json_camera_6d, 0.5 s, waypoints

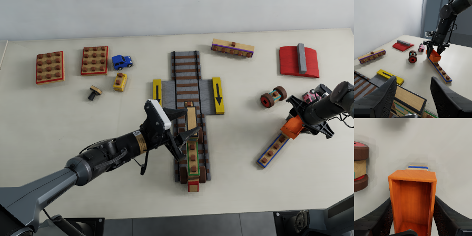R 387 17 853, -15 31 94, 70 70 -12, 55. L 30 9 680, 84 -33 44, 50 78 -37, 55. Camera 827, 0 -43 -90
{"right": {"position": [0.387, 0.017, 0.853], "rotation": [0.695, -0.643, 0.321, 0.703, 0.702, -0.116], "gripper": 0.055}, "left": {"position": [0.030, 0.009, 0.680], "rotation": [0.222, -0.526, -0.821, 0.502, 0.783, -0.366], "gripper": 0.055}}

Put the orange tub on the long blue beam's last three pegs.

{"right": {"position": [0.382, 0.053, 0.870], "rotation": [0.679, -0.618, 0.397, 0.715, 0.679, -0.165], "gripper": 0.014}, "left": {"position": [0.030, 0.009, 0.680], "rotation": [0.222, -0.526, -0.821, 0.502, 0.783, -0.366], "gripper": 0.056}}
